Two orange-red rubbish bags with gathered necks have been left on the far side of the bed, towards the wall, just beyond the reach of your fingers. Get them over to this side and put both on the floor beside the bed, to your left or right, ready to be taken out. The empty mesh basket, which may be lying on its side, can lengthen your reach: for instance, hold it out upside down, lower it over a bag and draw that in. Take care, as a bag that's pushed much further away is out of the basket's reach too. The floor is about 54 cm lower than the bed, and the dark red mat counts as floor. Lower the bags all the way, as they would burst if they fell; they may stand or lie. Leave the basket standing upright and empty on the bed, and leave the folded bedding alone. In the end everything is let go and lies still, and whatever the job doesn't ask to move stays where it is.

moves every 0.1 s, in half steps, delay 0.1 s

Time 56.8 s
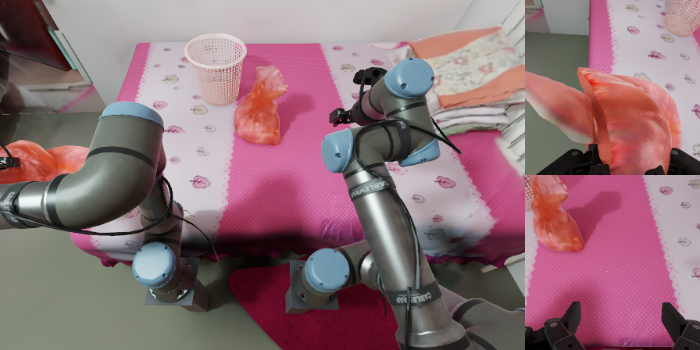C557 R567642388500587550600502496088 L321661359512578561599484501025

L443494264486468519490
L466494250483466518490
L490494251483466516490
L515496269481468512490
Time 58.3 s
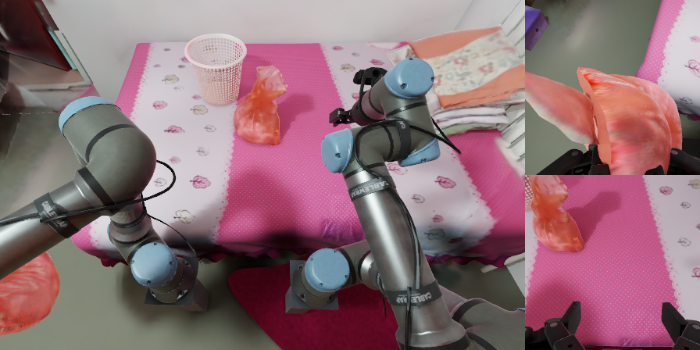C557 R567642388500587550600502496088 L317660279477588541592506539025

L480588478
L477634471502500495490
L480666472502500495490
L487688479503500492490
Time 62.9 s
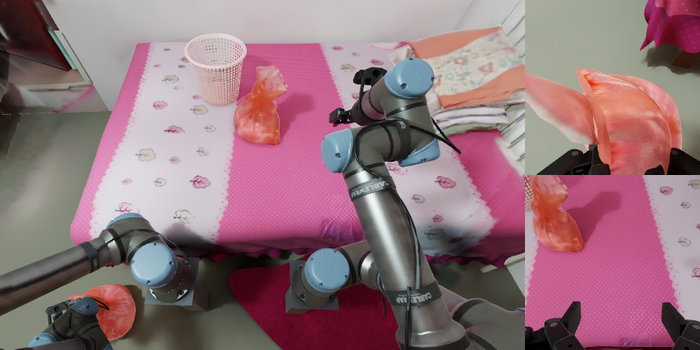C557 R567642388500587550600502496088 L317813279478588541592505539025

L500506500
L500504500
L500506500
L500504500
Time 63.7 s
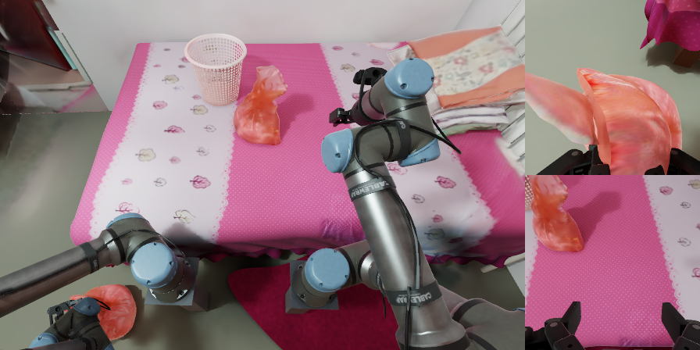C557 R567642388500587550600502496088 L317815279478588541592505539025

L500504500
L500504500
L500506500
L500506500
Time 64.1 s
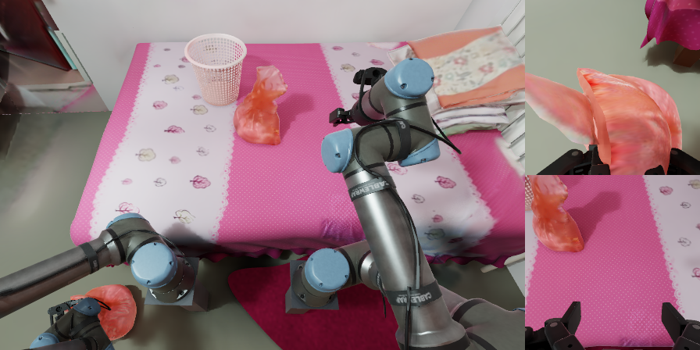C557 R567642388500587550600502496088 L317815279478588541592505539024

L500506500
L500506500
L500506500
L500504500
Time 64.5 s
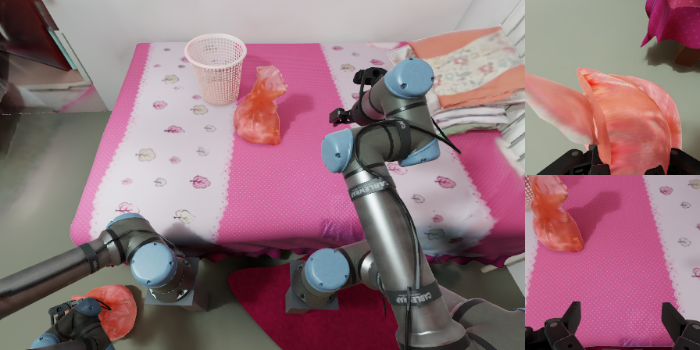C557 R567642388500587550600502496088 L317817279478588541592505539024

L499504498
L500504500
L500506500
L500506500
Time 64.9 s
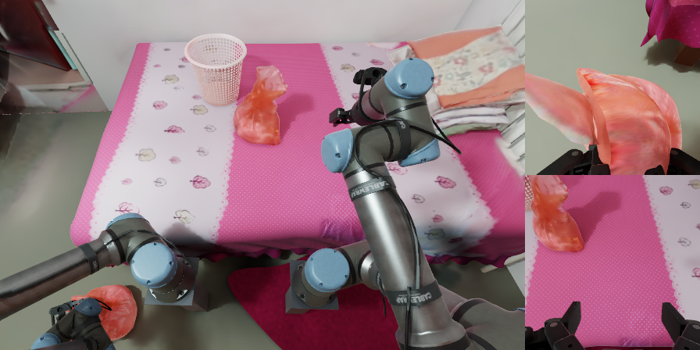C557 R567642388500587550600502496088 L317817279478588541592505539024

L500506500
L500506500
L500506500
L500504500
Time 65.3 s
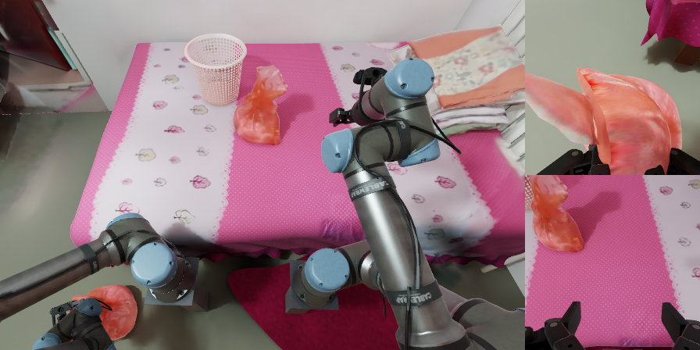C557 R567642388500587550600502496088 L317818279478588541592505539024

L500500500
L500500500
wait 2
L500500500500500500540
L500500500500500500540
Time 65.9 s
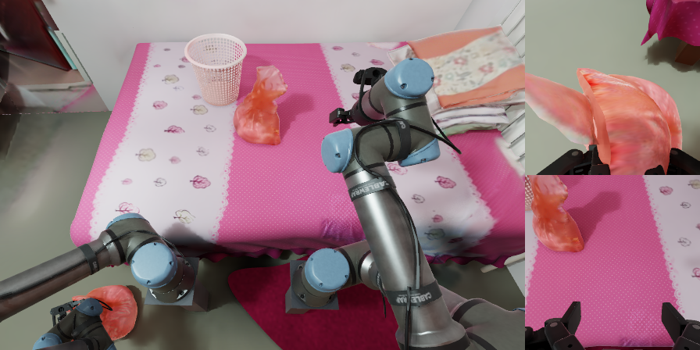C557 R567642388500587550600502496088 L317819279477588541592505539024

L500500500500500500540
L500498500500500500540
L511456480500500500540
L523414460500500500529
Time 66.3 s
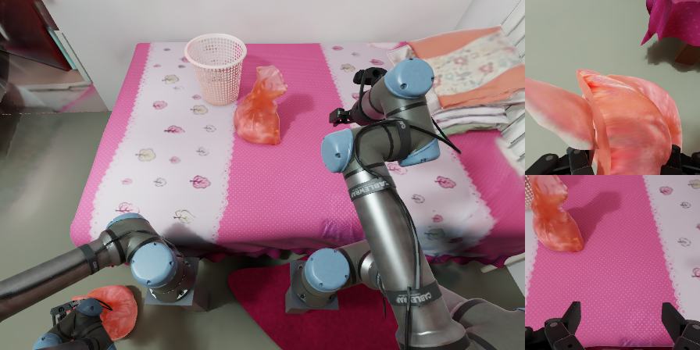C557 R567642388500587550600502496088 L317818279478588541592505539065

L528382443498500501517
L528384443498500501505
L528384443
L530384442
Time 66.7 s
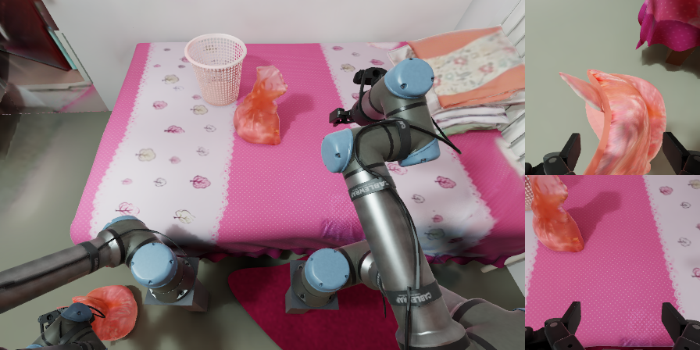C557 R567642388500587550600502496088 L322799270478588541592505539088

L519426462
L508468482
hold
hold
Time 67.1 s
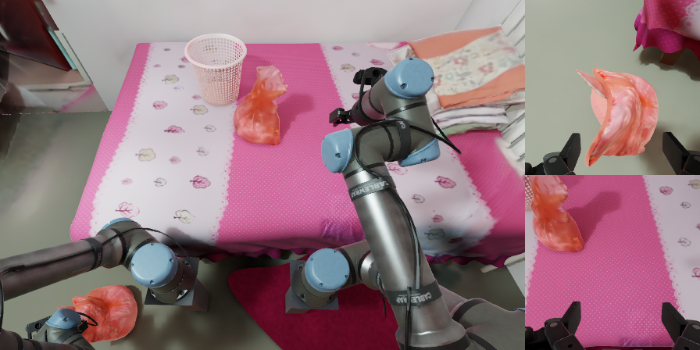C557 R567642388500587550600502496088 L325787264477588541592505539088

R497498503500498500500
R487490516497492499500
R474480537493484499500
R461472557488476498500
R450470577487470499500
R438470595485464500500
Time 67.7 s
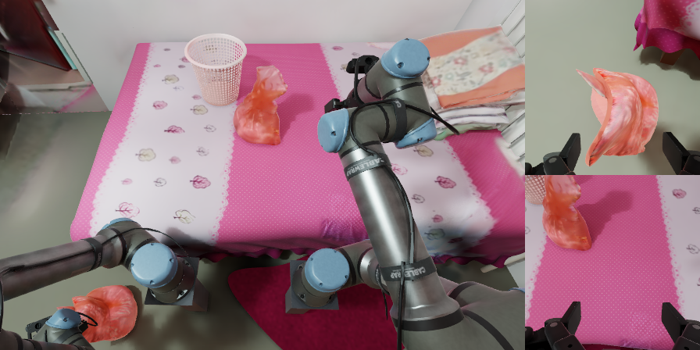C557 R562638395496589545600501507088 L325787264477588541592505539088

R431474615483458501500
R424482631484454502500
R423494644484450504500
R421508654484448509500
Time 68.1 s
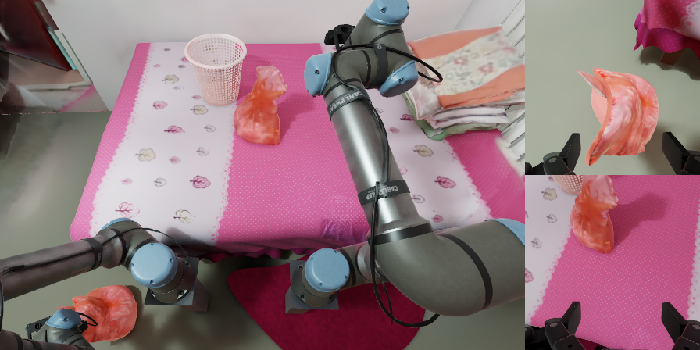C557 R549633417485593533594504533088 L325787264477588541592505539088

R421522660485448511500
R424540661488450514500
R429556659491450515500
R438570653494452518500
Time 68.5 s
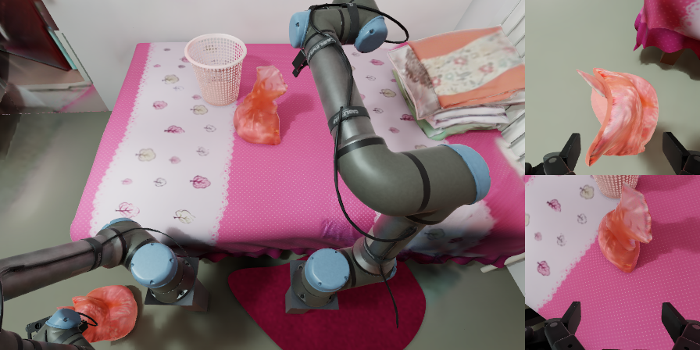C557 R535638446470594518578514561088 L325787264477588541592505539088

R446578641495456519500
R453584628497462519500
R462586611497466519500
R469582593501472517500
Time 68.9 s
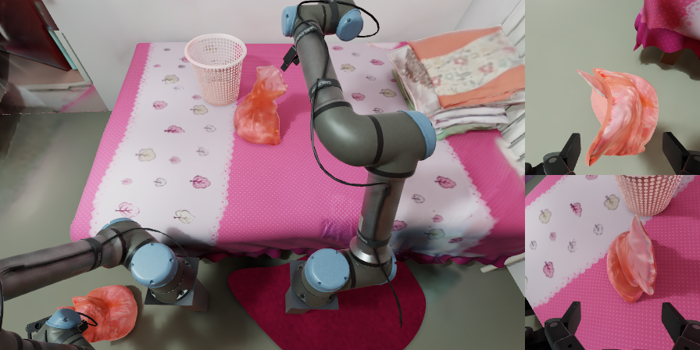C557 R525652471456589505556524579088 L325787264477588541592505539088

R478570572500478515500
R483554553500484511500
R490536532500490506500
R496518512
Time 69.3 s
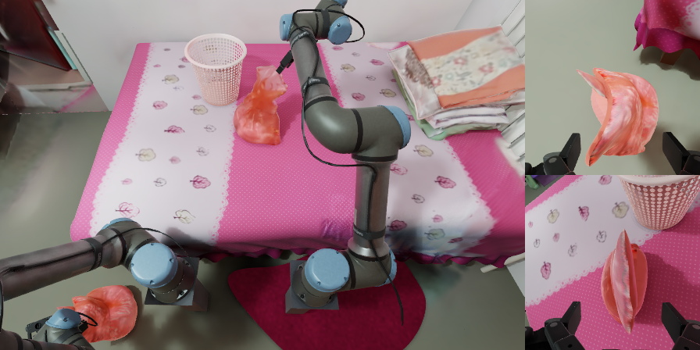C557 R520664484448585498543528586088 L325787264477588541592505539088

R501506502
R502502499
hold
hold
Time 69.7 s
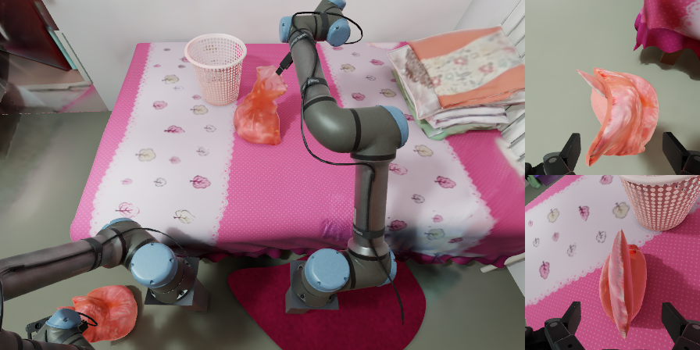C557 R520665485447585498541528587088 L325787264477588541592505539088

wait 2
R480524504
R438580506
R400632498
R407620489
R450564490
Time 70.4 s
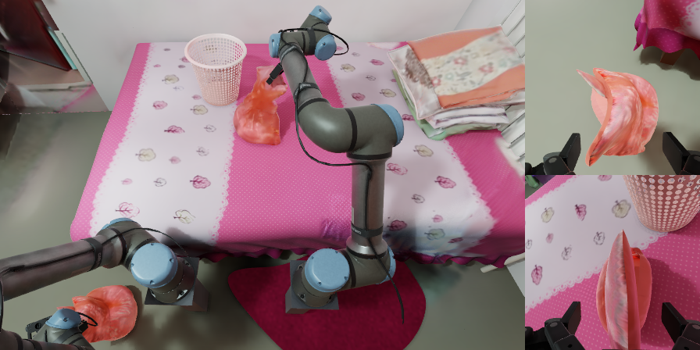C557 R509680486447585499541527587088 L325787264477588541592505539088

R482526494
R469548489
R477530492
R482538488495498498500
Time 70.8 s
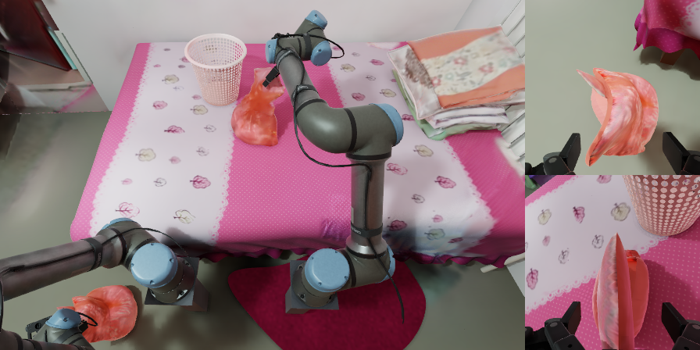C557 R507681486446584500542526587088 L325787264477588541592505539088

R485528491
R484538487493498499500
R488528492
R493524494
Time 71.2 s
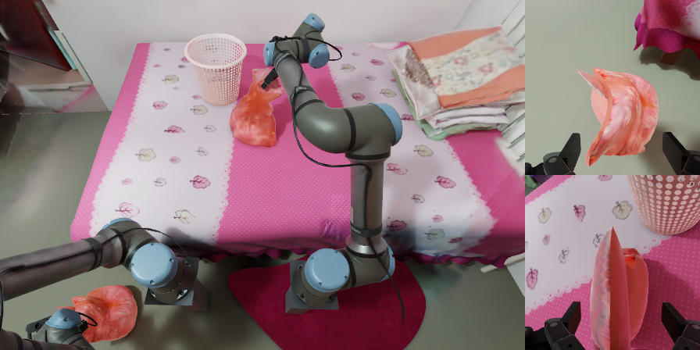C557 R506683485446584500541526587088 L325787264477588541592505539088

R490524491
R493518494
R496516495
R497516497
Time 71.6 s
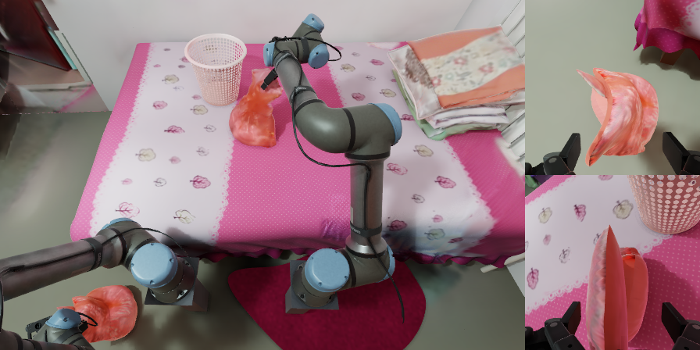C557 R505683485446584499541527587088 L325787264477588541592505539088

R497516497
R497516497497500499460
R497514497497500499460
R497506499499500498460
R498502501499500498460
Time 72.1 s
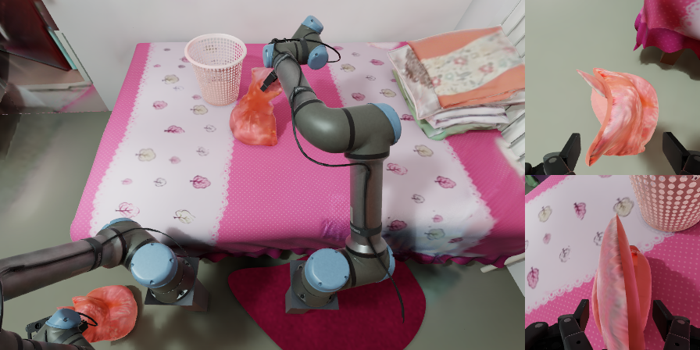C557 R505685485447585498541528587064 L325787264477588541592505539088

R500502500500500500460
R500500500500500500460
R500500500500500500464
R503498501502500499472
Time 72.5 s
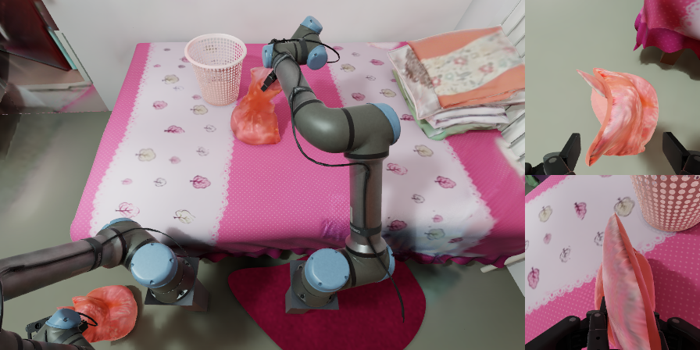C557 R505686484447585498541528587028 L325787264477588541592505539088

R503500501500500500475
R502500499500500500476
R502500499500500500476
R503500501500500500476
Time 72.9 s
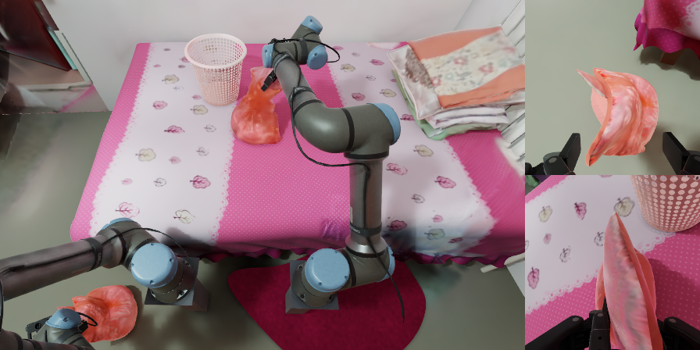C557 R505685485447585498541528587024 L325787264477588541592505539088

hold
hold
hold
hold
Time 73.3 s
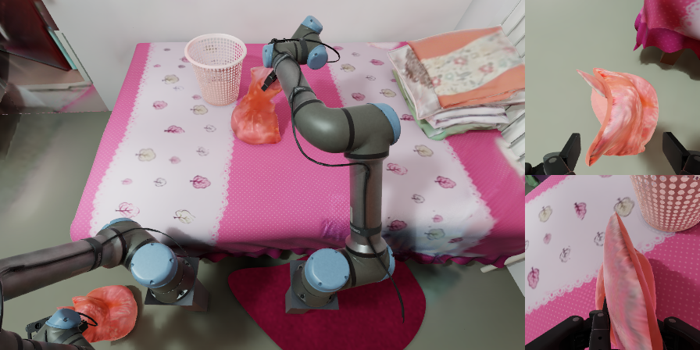C557 R505685485447585498541528587024 L325787264477588541592505539088

R508464473
R514426444
R516394424
R515390427
R510430455
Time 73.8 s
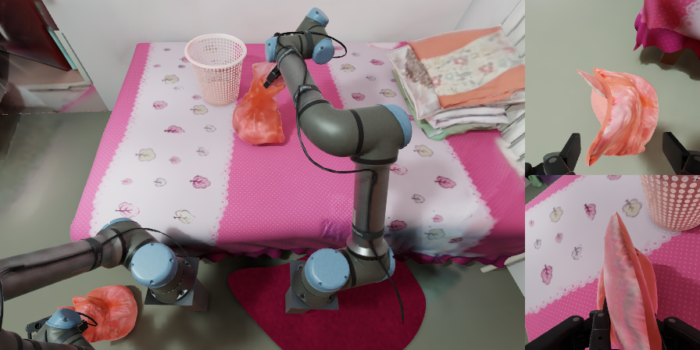C557 R507673475447585497541529587024 L325787264477588541592505539088

R504468479
R500496500
hold
R500496500
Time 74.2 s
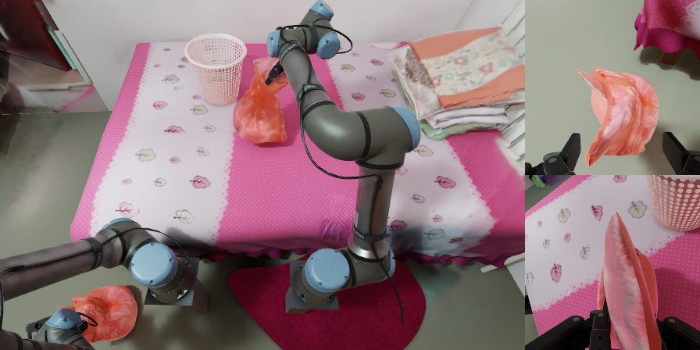C557 R508667471447585497541528587023 L325787264477588541592505539088

hold
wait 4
R522496495499504498490
R587490481495516498490
R676486453488534496490
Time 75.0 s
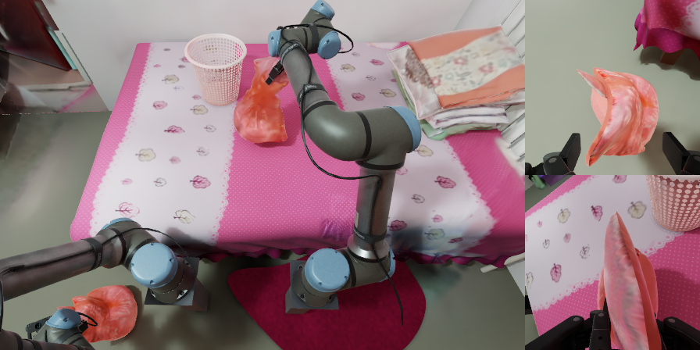C557 R511667471447585498543529586023 L325787264477588541592505539088

R753482417481550497490
R793482372478560498490
R695488406485542500490
R692492377483546501490
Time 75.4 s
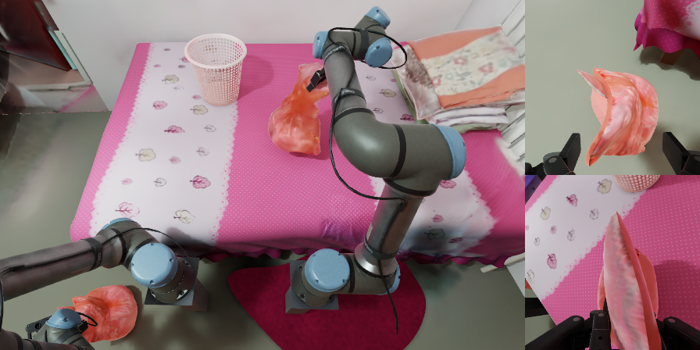C557 R554664455449586504566536566023 L325787264477588541592505539088

R701498337479554502490
R677498353483546501490
R643500348484544502490
R629506330483548505490
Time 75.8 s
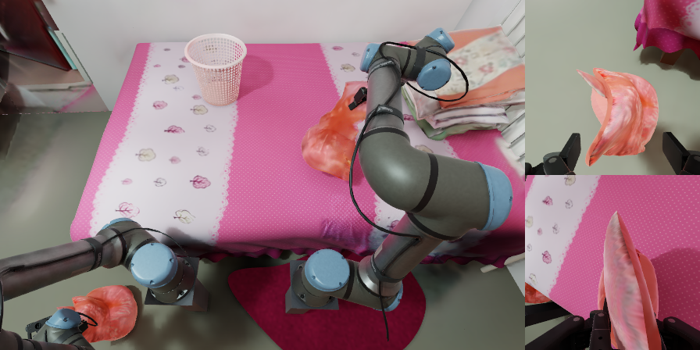C557 R586663430450586510581543540023 L325787264477588541592505539088

R648512281479560507490
R595512327484546504490
R552510390491528504490
R521504450494512502490
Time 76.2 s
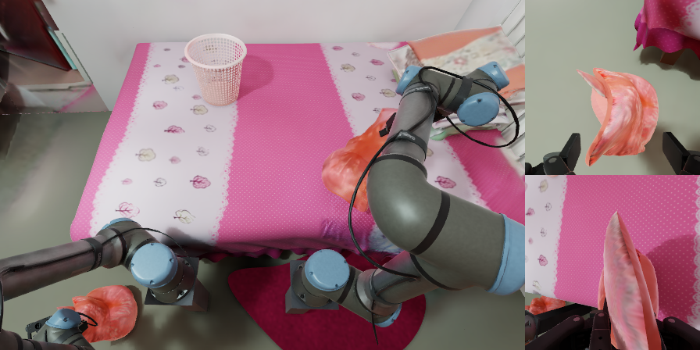C557 R607664397451586516587548509023 L325787264477588541592505539088

R504502490
hold
hold
hold
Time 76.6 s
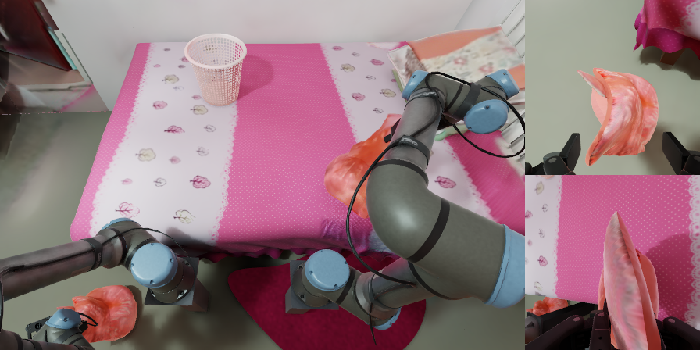C557 R609665393451586516587549506023 L325787264477588541592505539088

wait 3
R509500496502504499490
R536500487503510497490
R577500471505520496490
R616498452507530495490
R650498427508540492490
R671496401510548492490
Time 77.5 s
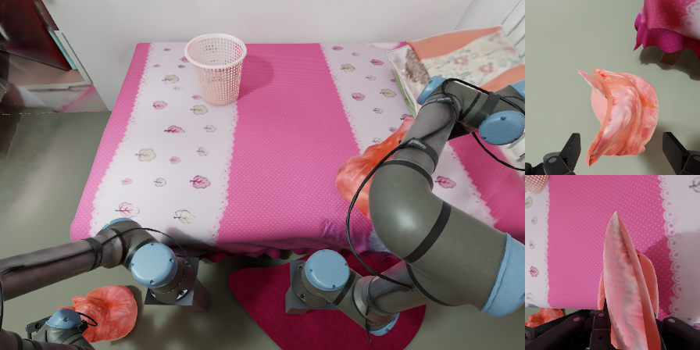C557 R624665387456586525589546495023 L325787264477588541592505539088

R687496371511556489490
R694496340510560487490
R689494309509562485490
R674494283507562484490
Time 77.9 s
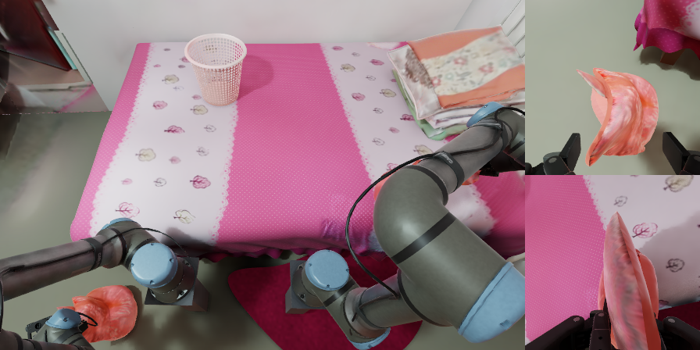C557 R658664363475587543585541467023 L325787264477588541592505539088

R655490263506562482490
R629490252504560483490
R600490251504558483490
R573492262502554484490
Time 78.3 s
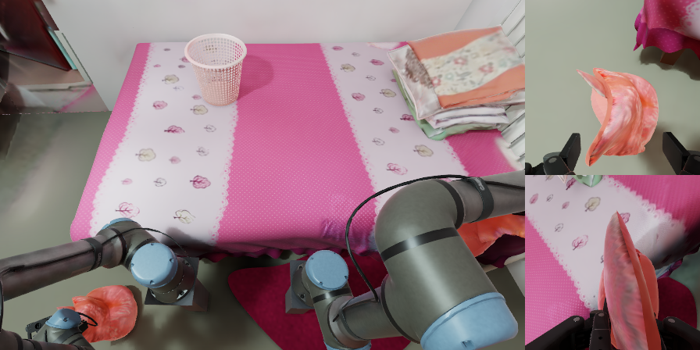C557 R685662320503586550571534438023 L325787264477588541592505539088

R547492284501546487490
R528494317501538491490
R515494359500528494490
R506496415500518494490
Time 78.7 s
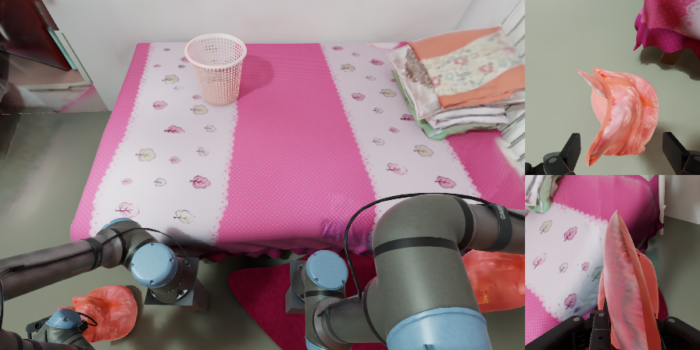C557 R694661282524585547553529420023 L325787264477588541592505539088

R502498462499508498490
R498500490
hold
hold
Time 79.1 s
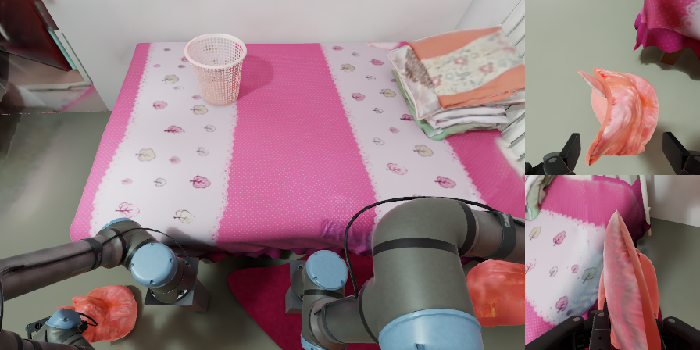C557 R694661274527585545549528418023 L325787264477588541592505539088

hold
R506508498
R520530496
R541564494
R559602491
R572636490
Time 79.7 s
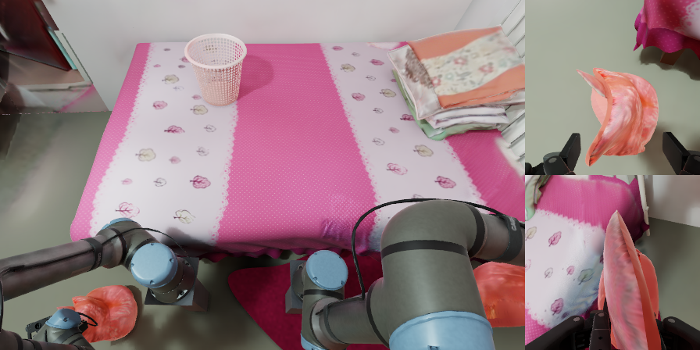C557 R699668274527585545549528417023 L325787264477588541592505539088

R575666488
R573694489
R565716490
R553736491
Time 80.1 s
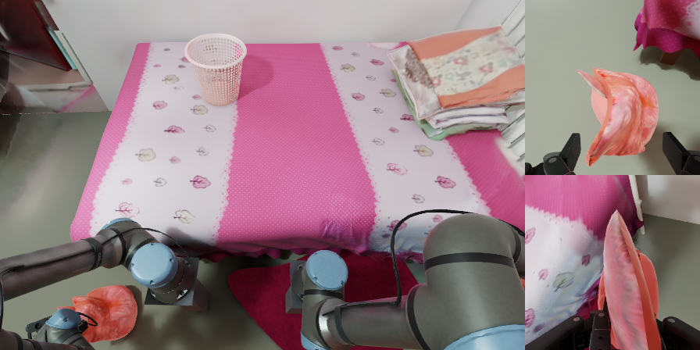C557 R713698272528585545549528417023 L325787264477588541592505539088

R534748494
R512754497
R490750502
R469744504
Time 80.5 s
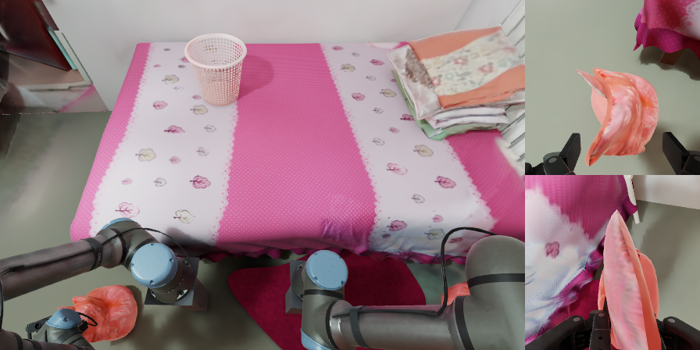C557 R718743271528585545549528417023 L325787264477588541592505539088

R453730506
R437714509
R428690510
R424664510
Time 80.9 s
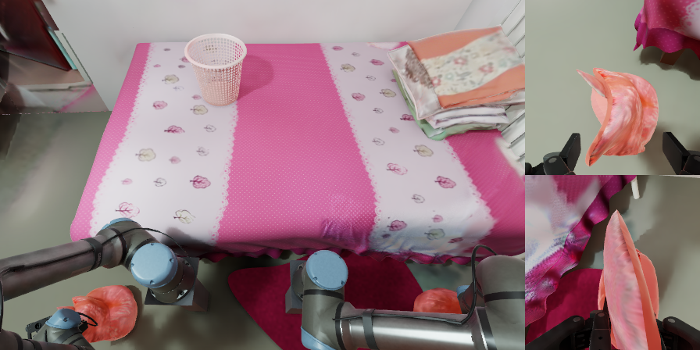C557 R710785272528585545549528417023 L325787264477588541592505539088

R427636511
R432608509
R447578507
R467546505
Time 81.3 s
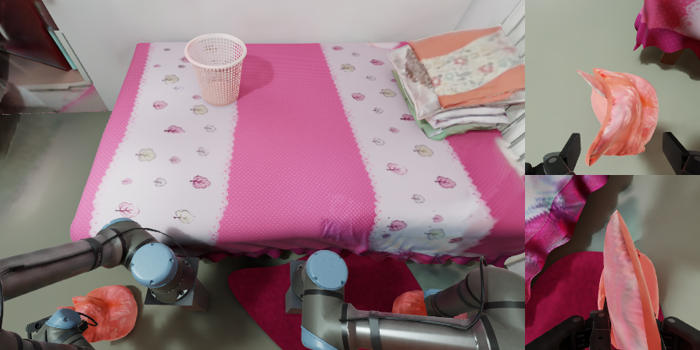C557 R697808274527585545549528417023 L325787264477588541592505539088

R486520502
R496506500
hold
hold
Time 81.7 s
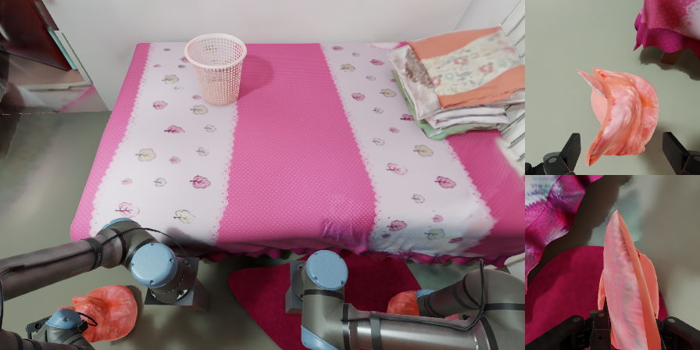C557 R694813274527585545549528417023 L325787264477588541592505539088

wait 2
R498502501
R498504501
R500506500
R501506502
R503504501
R501504502
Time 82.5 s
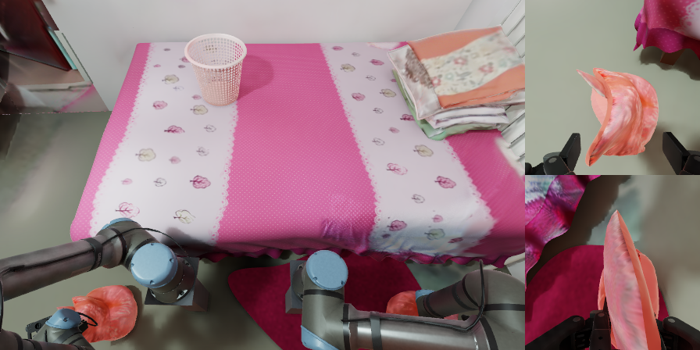C557 R694814274527585545549529417023 L325787264477588541592505539088

R502504499
R502504499
R503504501
R501506502
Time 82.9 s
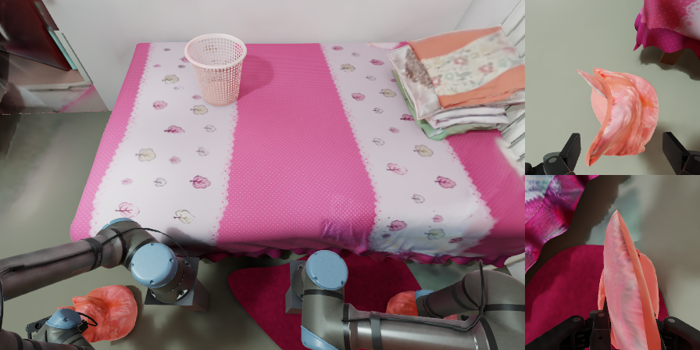C557 R694814274527585545549528417023 L325787264477588541592505539088

R501506502
R501506502
R503504501
R503504501
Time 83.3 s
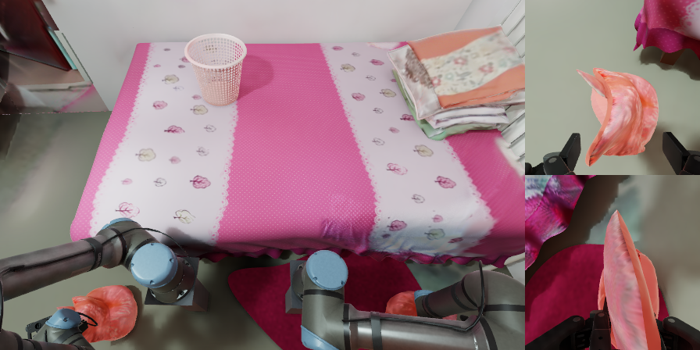C557 R694815274527585545549528417023 L325787264477588541592505539088

R503504501
R500506500
R500504500
R501504502
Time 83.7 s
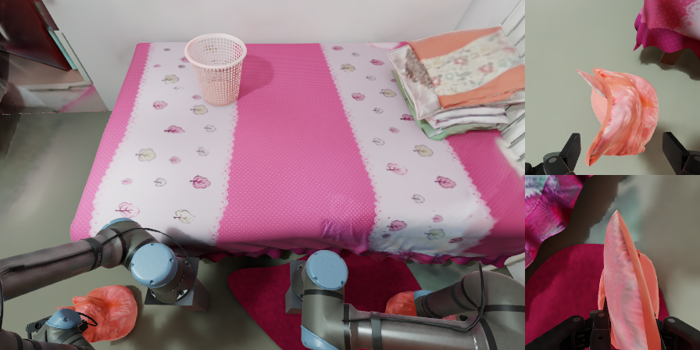C557 R694816274527585545549529417023 L325787264477588541592505539088

R501504502
R501506502
R500500500
hold
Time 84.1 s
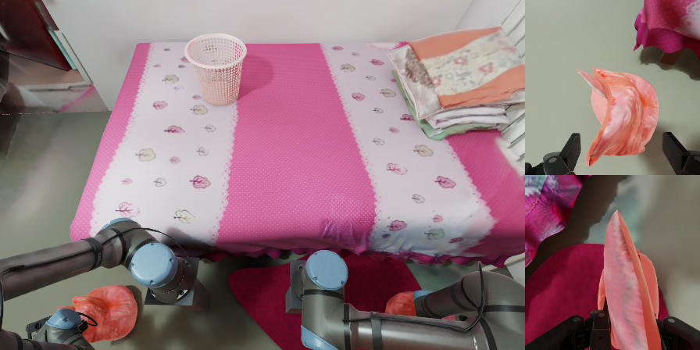C557 R694817274528585545549528417023 L325787264477588541592505539088

hold
R502496499
R502494499
R502494499
R502496499
R502496499
